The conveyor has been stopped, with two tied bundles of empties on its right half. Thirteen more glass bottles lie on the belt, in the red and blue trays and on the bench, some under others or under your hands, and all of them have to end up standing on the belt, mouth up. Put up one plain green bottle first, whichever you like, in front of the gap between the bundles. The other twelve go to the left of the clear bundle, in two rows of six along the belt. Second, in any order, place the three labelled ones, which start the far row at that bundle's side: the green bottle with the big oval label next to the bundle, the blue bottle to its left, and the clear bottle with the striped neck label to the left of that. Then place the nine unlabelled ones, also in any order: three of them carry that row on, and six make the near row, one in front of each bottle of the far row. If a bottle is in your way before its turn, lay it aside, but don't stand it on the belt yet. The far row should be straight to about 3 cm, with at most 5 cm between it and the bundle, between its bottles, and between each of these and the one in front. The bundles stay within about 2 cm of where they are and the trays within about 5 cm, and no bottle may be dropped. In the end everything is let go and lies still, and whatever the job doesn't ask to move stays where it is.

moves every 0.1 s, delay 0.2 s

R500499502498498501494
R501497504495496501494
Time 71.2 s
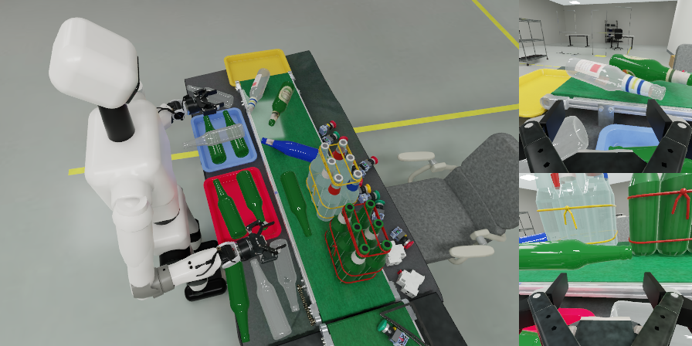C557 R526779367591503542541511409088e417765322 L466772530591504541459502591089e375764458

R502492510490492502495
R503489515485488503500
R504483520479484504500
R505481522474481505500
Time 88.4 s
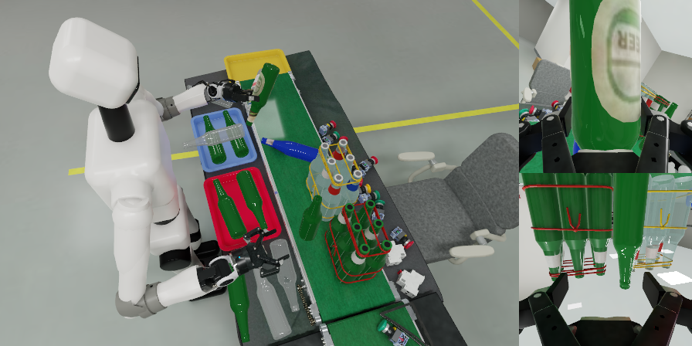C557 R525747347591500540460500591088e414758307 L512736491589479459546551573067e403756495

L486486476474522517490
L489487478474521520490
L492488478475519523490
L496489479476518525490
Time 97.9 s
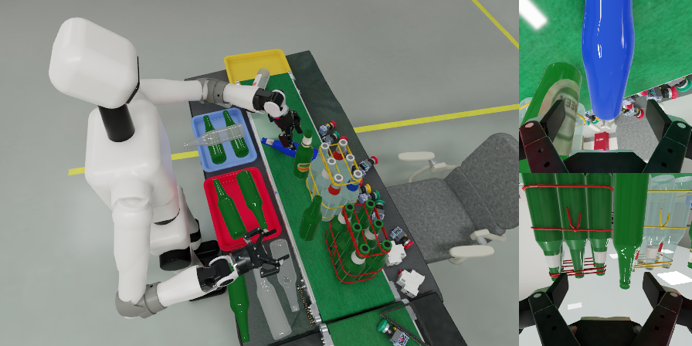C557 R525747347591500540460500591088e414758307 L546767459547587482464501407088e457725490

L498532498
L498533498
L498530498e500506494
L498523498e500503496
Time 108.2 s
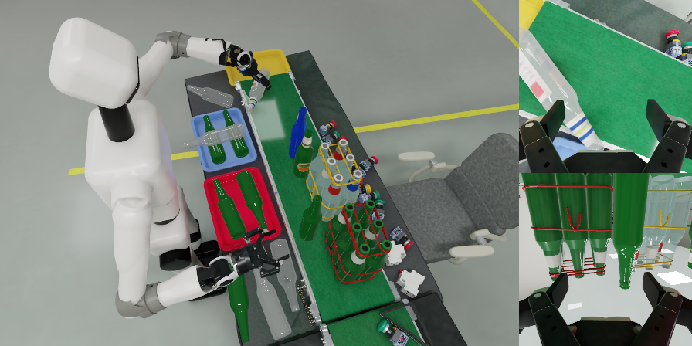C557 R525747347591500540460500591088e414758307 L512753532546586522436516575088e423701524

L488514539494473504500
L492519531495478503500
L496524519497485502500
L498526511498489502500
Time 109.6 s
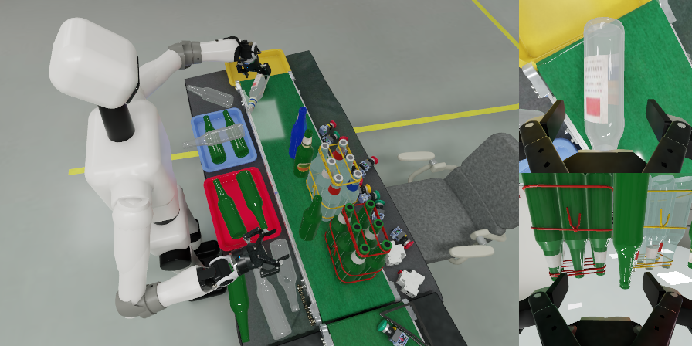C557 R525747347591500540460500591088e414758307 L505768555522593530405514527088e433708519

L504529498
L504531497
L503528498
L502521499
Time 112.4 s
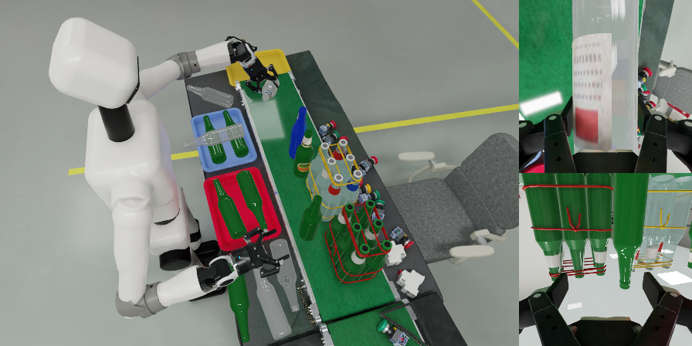C557 R525747347591500540460500591088e414758307 L523763526559579482420556479064e429720517

L524487449469487492490
L522489454471488494490e503525483
L519490460474490495490e502518487
L514494471481492498490
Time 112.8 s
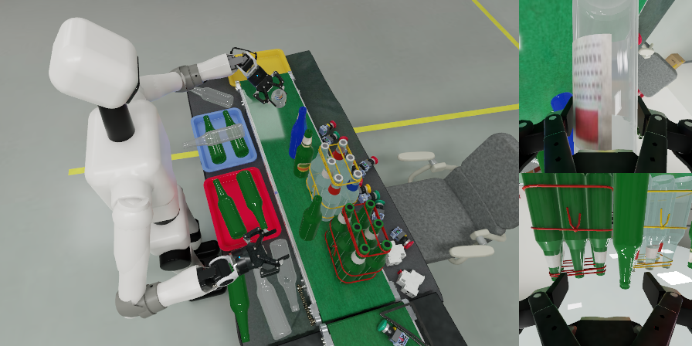C557 R525747347591500540460500591088e414758307 L532757507572560466434547442064e430730511

L511495474484494499490
L508495483490495498490
L505496489494497499490e499499501
L503497495497499499490e499495505
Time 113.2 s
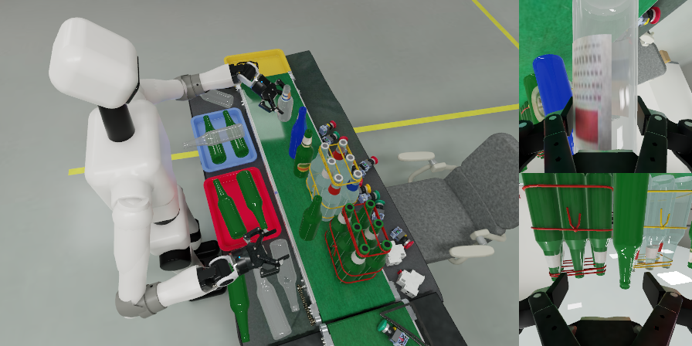C557 R525747347591500540460500591088e414758307 L538756495578548460443531424064e431736506

L501496500
L501495501
L501496500
L501496500
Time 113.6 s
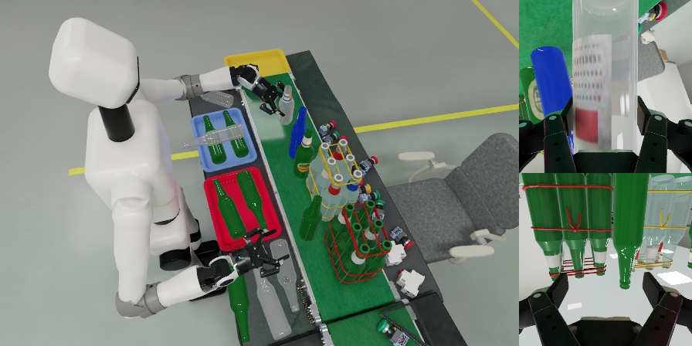C557 R525747347591500540460500591088e414758307 L538756493579546460444528422064e431736506

L501496500
L501497500
L501498500
hold
hold
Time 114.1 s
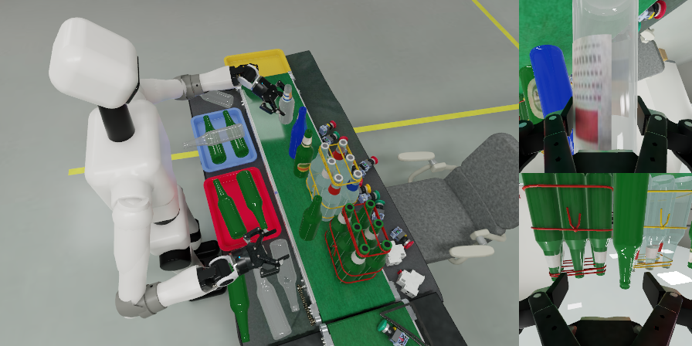C557 R525747347591500540460500591088e414758307 L538755493579546460444528422064e431736507

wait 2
L501499497497499500490
L503499493495498500490
L506499485489495501490
L508498479484493501490
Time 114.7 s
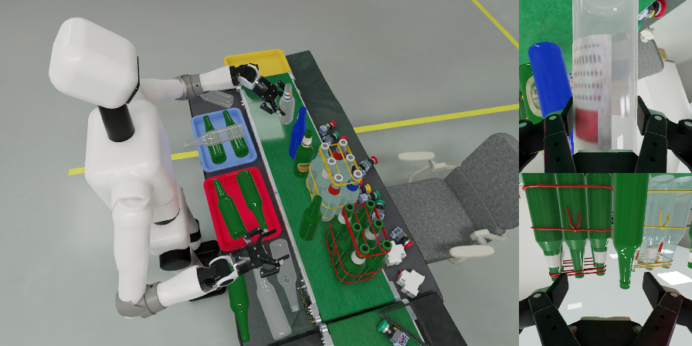C557 R525747347591500540460500591088e414758307 L539754493580545460445527421064e431736507

L509504475483493501490
L510510475484493501490
L507518480488495501490
L504523485493497501490
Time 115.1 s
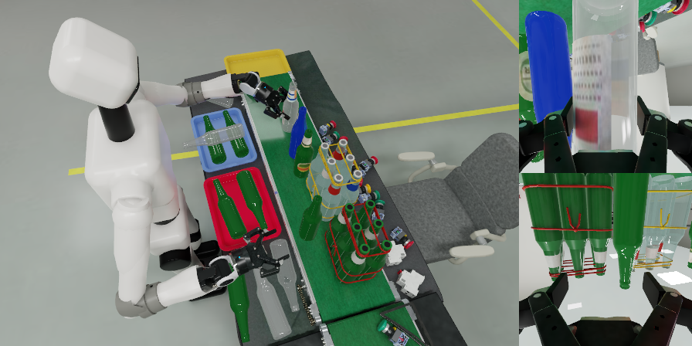C557 R525747347591500540460500591088e414758307 L543754485583537459453509412064e432741501

L502520493497498501490
L500514495
L499508498
L499506498
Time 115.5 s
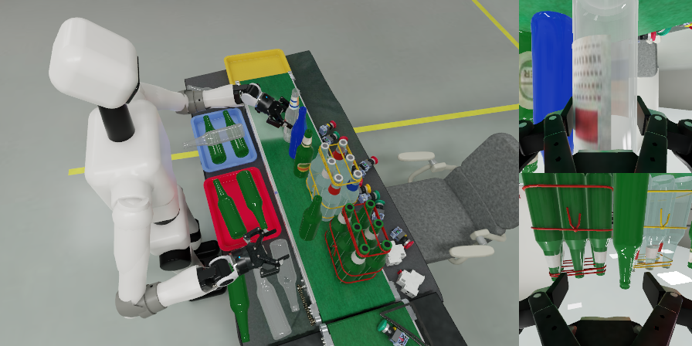C557 R525747347591500540460500591088e414758307 L544761481585534460457500410064e433746496

L498506498
L498506498
L498506498
L498506498
L498506499
L498505499
L498505499501501502517
L498505499501501502518
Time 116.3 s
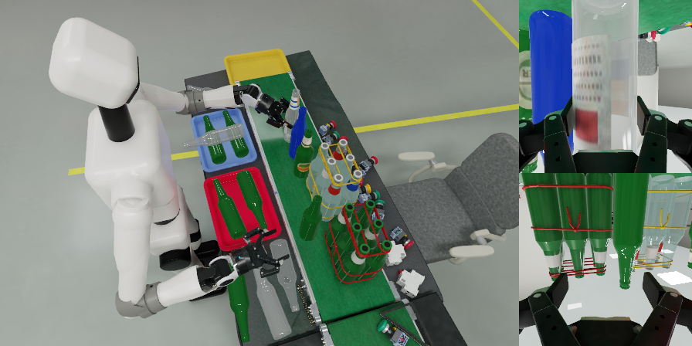C557 R525747347591500540460500591088e414758307 L545761481585533460457500409064e433746496

L499505499500500501516
hold
hold
hold
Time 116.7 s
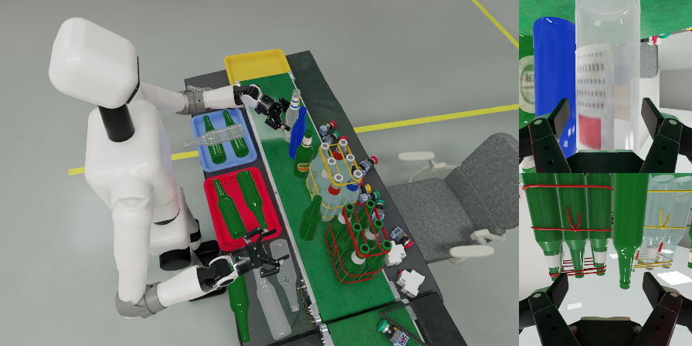C557 R525747347591500540460500591088e414758307 L544762480585535460457500410080e433746495

hold
L495499503
L489499506501500500500
L474497513
L463493517
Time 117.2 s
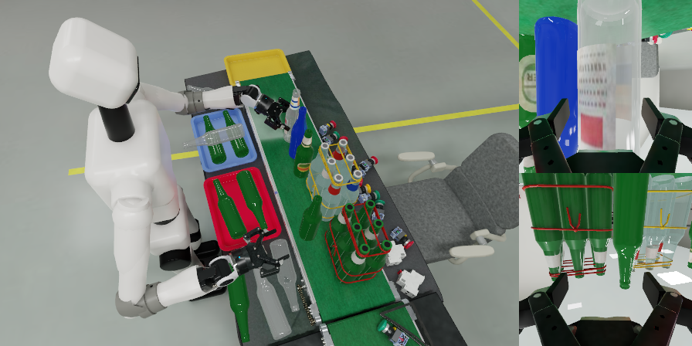C557 R525747347591500540460500591088e414758307 L544762480585534459457500410081e432746496

L450491519506503493508
L442488516513507486508
L439492510520511481506
L441493505524513478500e443494510
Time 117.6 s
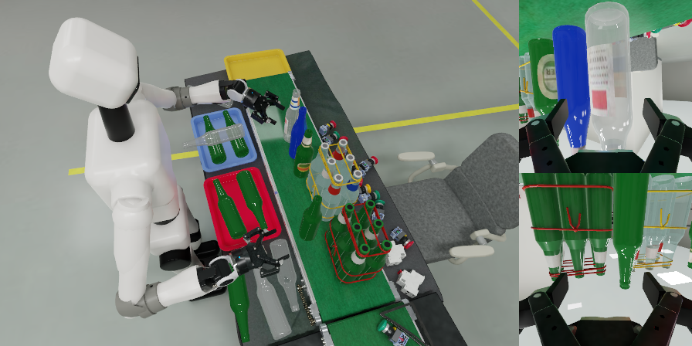C557 R525747347591500540460500591088e414758307 L531758486586531459455505411083e418747502

L446496500525517479500e455489510
L451497499526519481500
L457498498527522484500
L460500498528524485500
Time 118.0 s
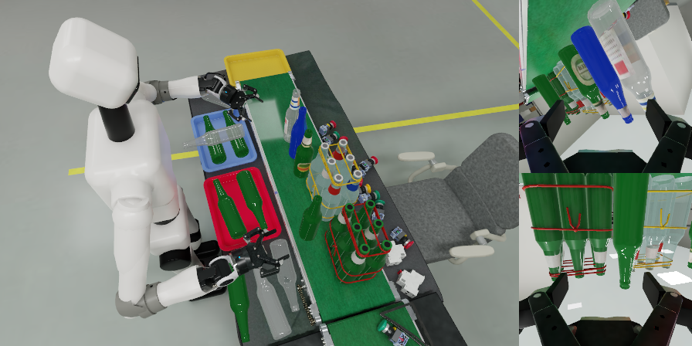C557 R525747347591500540460500591088e414758307 L505753488583517448447553434088e396743509

L465503497529526487500
L469507496529526490500
L474507496529527492500
L477507496529527493500
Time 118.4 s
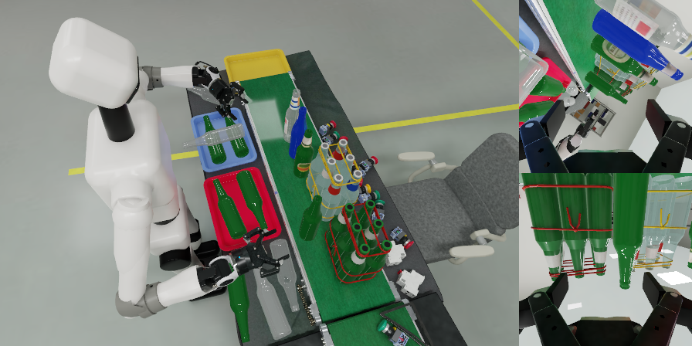C557 R525747347591500540460500591088e414758307 L489754486565526429448583482088e390731517

L481507496530527496500e514480511
L483508495531527499500
L486506495532524503500
L487506495533522506500
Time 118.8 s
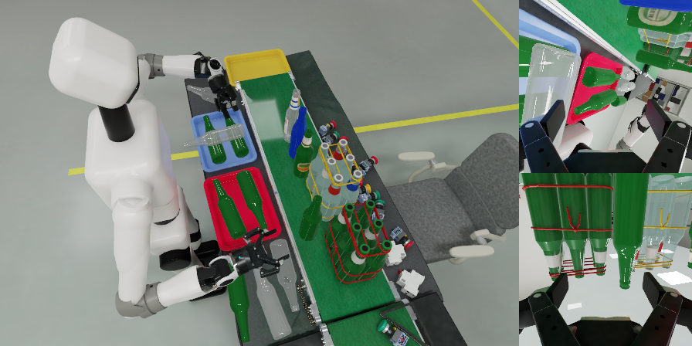C557 R525747347591500540460500591088e414758307 L479758485538554425458582539088e394721522

L485506496532516507500
L483506496531510508500
L482509498524505506500
L484510497517502502500
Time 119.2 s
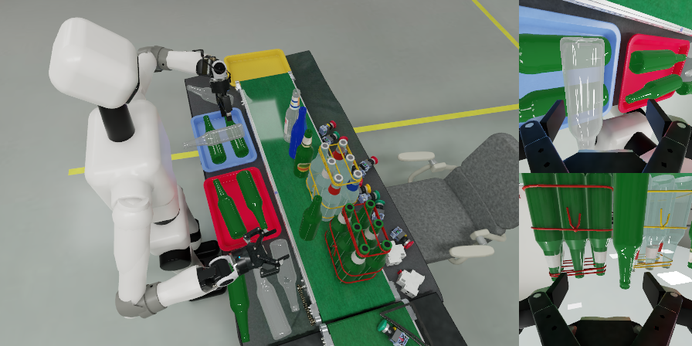C557 R525747347591500540460500591088e414758307 L474762483516584448468554577088e401716524

L488512499511501501500
L493510498505501500500
L497506499
L497503499
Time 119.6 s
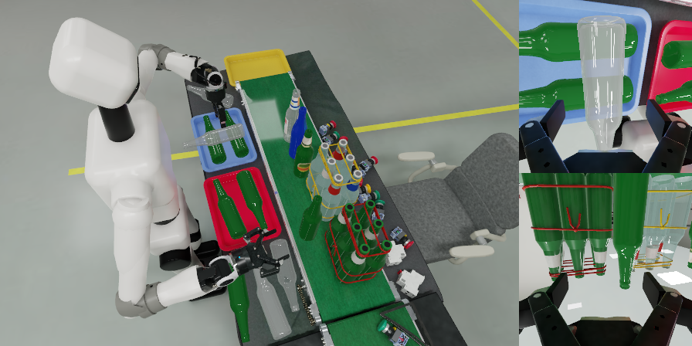C557 R525747347591500540460500591088e414758307 L467766483510596473469529591088e403713525

hold
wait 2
L500507498
L501513497
L501522493
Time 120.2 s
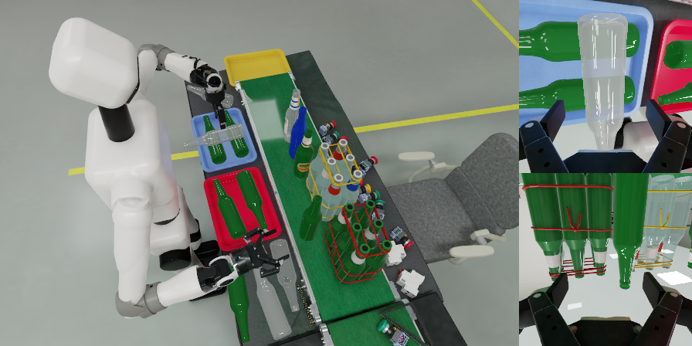C557 R525747347591500540460500591088e414758307 L467768483510596474469528591088e403714525

L502527491
L501528490
L501526491
L501520493
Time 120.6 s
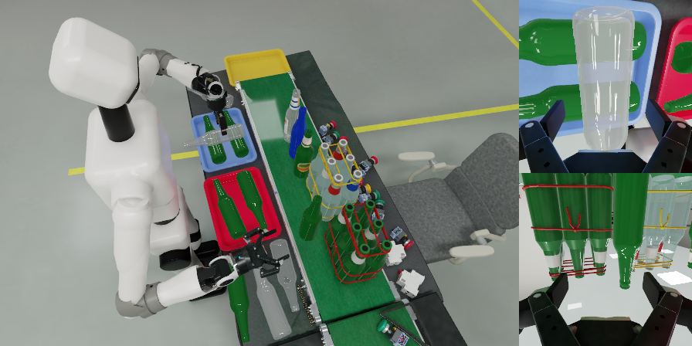C557 R525747347591500540460500591088e414758307 L467777481510596474469528591088e404719523

L501515495
L501507497500500500460
L500503498500500500460
L500500499500500500460
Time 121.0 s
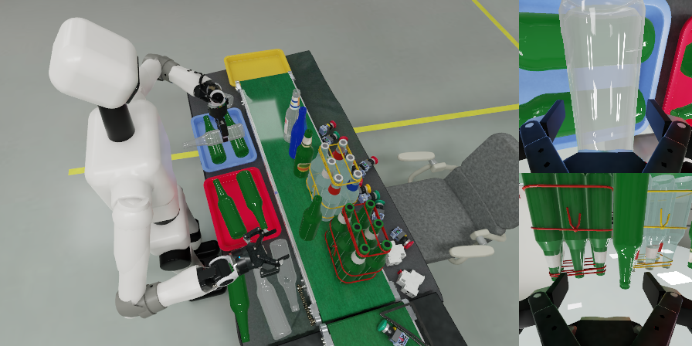C557 R525747347591500540460500591088e414758307 L468784479510596474469528591083e405723522

L500500499500500500460
L500500499500500500460
L500500499499500500460
hold
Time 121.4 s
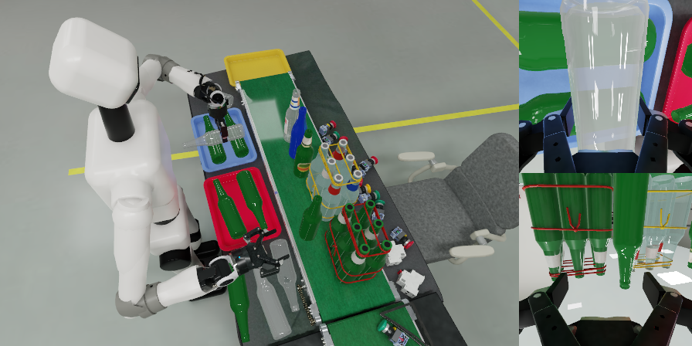C557 R525747347591500540460500591088e414758307 L468784478510596474469527591065e405723521

hold
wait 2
L500495500
L499489500
L504477502498498500490
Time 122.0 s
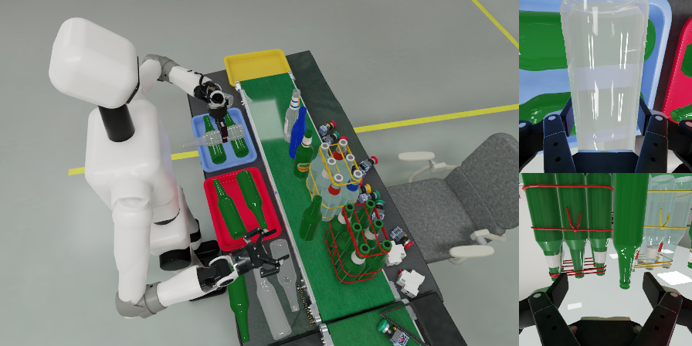C557 R525747347591500540460500591088e414758307 L468784478509596474469528591065e405723521

L510467504496495500490
L521466508490487500490
L528468510484480500490
L535474513479474501490
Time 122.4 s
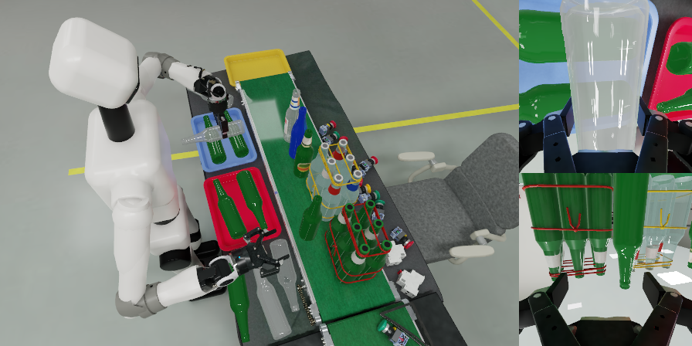C557 R525747347591500540460500591088e414758307 L468777478508595470465531588065e406721522

L538480513476472502490
L540484515475472501490
L540486514474472501490
L540488515473472501490
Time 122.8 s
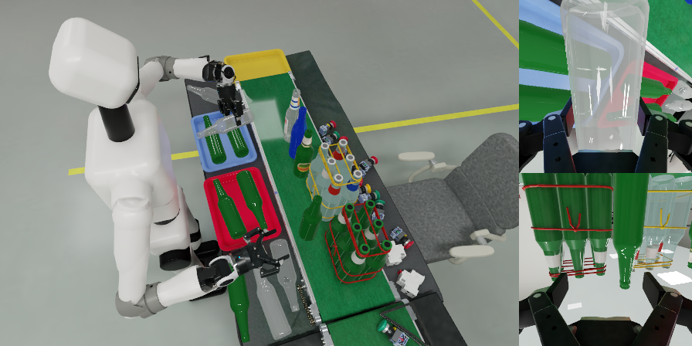C557 R525747347591500540460500591088e414758307 L481766482519583448438551559065e407724521

L541488514472473500490
L541489515472473500490
L541489515471474500490e513508492
L540489518472475501490
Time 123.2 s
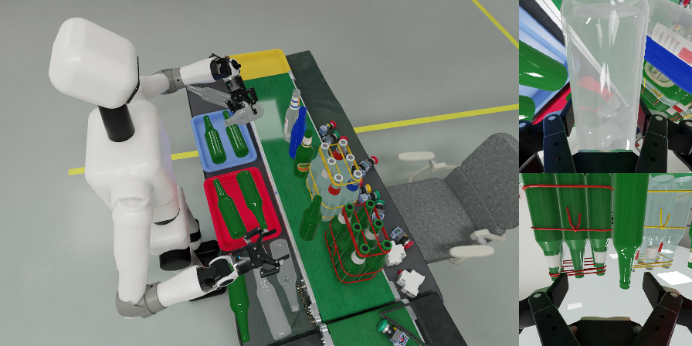C557 R525747347591500540460500591088e414758307 L497762488542561433422562508065e412735514

L540490517473477501490
L536490513475480500490
L531490512478483499490
L524492510483486499490
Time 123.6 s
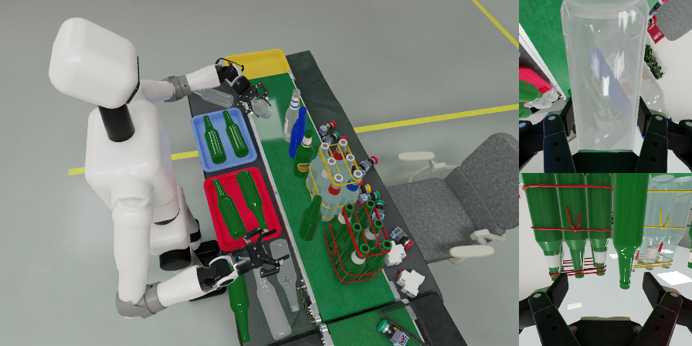C557 R525747347591500540460500591088e414758307 L515759495568532435429550450065e418741508

L520492508486489499490
L514492506491493498490e505498500
L510493504494496498490e501493506
L504497503
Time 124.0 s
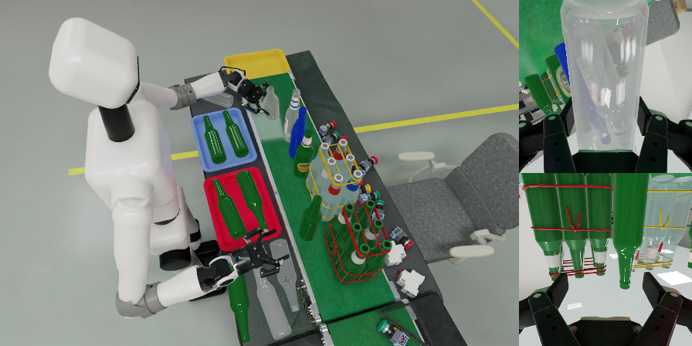C557 R525747347591500540460500591088e414758307 L524758498580518443440535428065e422745503

L502496502
L502494502
L502494502
L502494501
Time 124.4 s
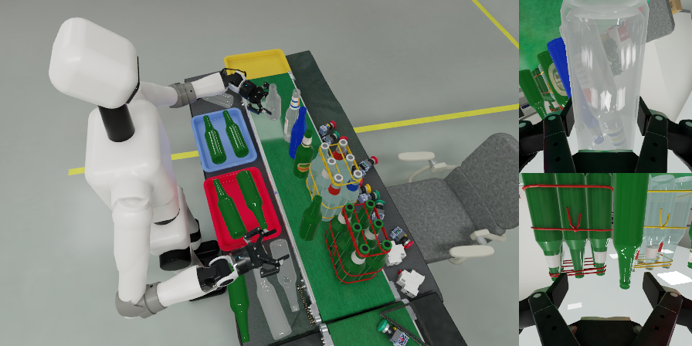C557 R525747347591500540460500591088e414758307 L525758499581516444442532425065e423744504

L501494501
L501496501
L501498501
L500498501
hold
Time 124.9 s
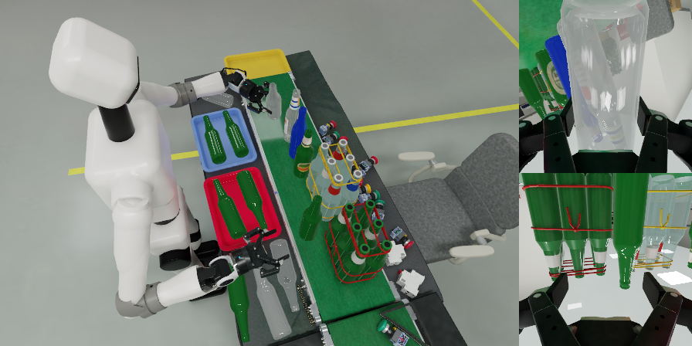C557 R525747347591500540460500591088e414758307 L526757499581516444442533425065e423743504

hold
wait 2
L503500502497498500490
L506500504495496500490
L514501507489492501490
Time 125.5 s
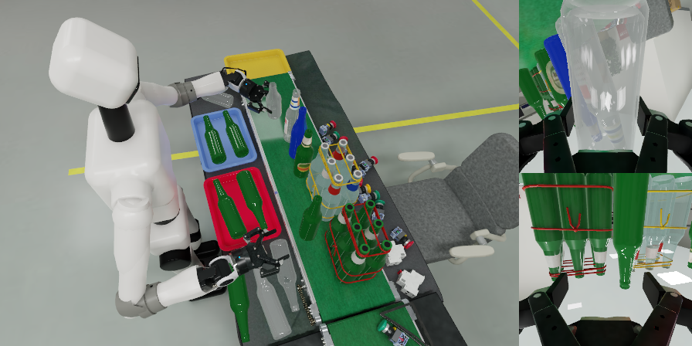C557 R525747347591500540460500591088e414758307 L526757499581515444442533425065e423743504

L520500510484489501490e510502494
L524505508481487500490e513502491
L524513507481487501490
L519520500485491502490
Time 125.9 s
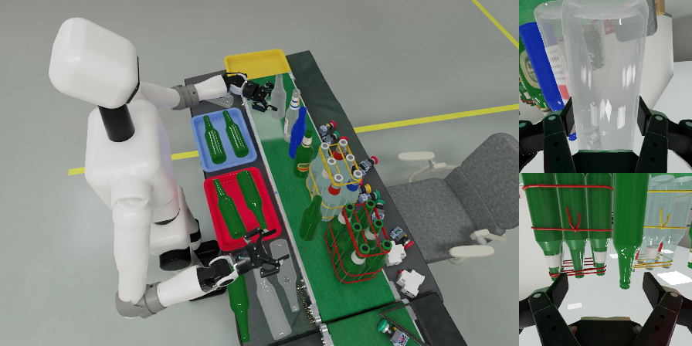C557 R525747347591500540460500591088e414758307 L532757503588506454453517413065e426745501

L514522497490494501490
L508517497496497500490
L503513496
L501506497
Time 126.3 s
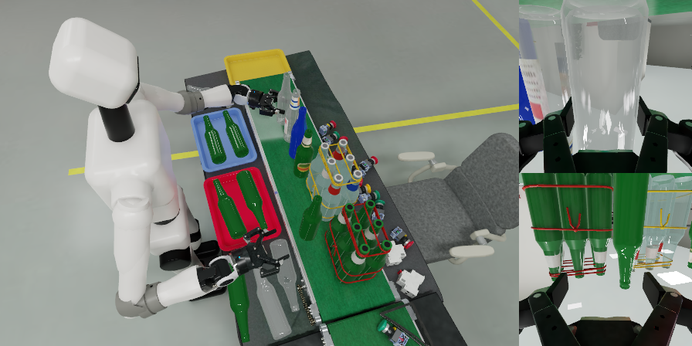C557 R525747347591500540460500591088e414758307 L538764505594500465465500406065e432746496

L500506497
L500506497
L500506498
L499506497
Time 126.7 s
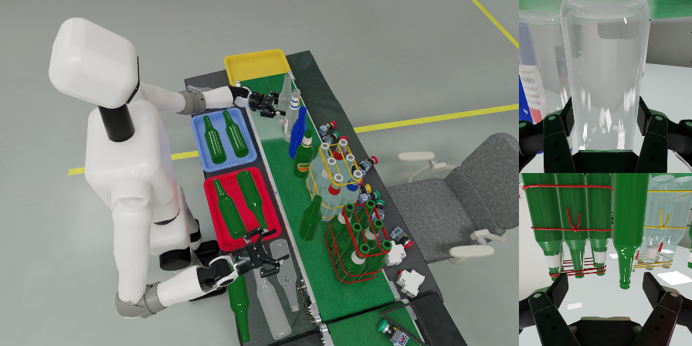C557 R525747347591500540460500591088e414758307 L539765505594499465465500406065e433746495

L499506497
L499505498
L499505498
L499505498
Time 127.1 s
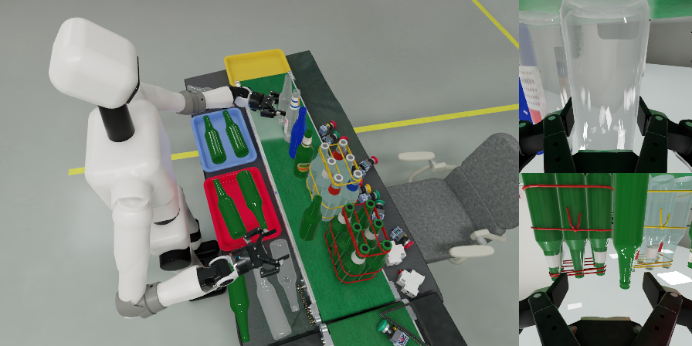C557 R525747347591500540460500591088e414758307 L539765504594499465465500406065e434746495

L499504498
L499504498501500502517
L499505498501500501517
L499504499500500501515
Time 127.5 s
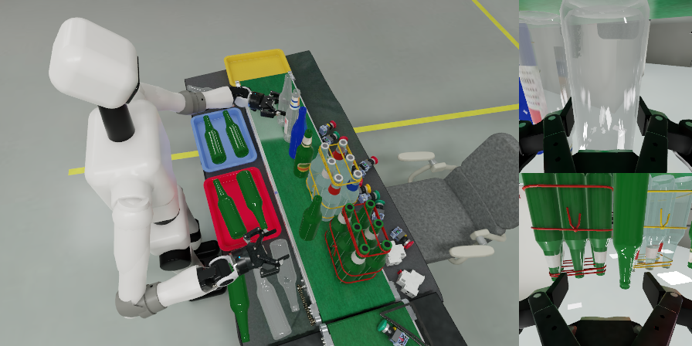C557 R525747347591500540460500591088e414758307 L539765504594499465465500406065e434746495

hold
L501497500
L500498501
hold
